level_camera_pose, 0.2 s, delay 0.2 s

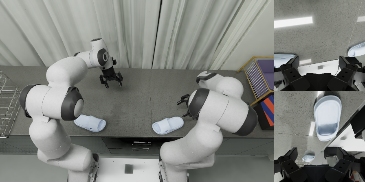R 310 1034 473, -70 68 -20, 23 -4 -97, 84. L -141 958 610, 24 90 -37, 97 -26 1, 85. Camera 1182, 1 86 51, 100 -1 0
R577758368430568480523496403084 L465739402524590463597474501085

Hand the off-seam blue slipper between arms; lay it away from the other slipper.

R577758367430568481523496403085
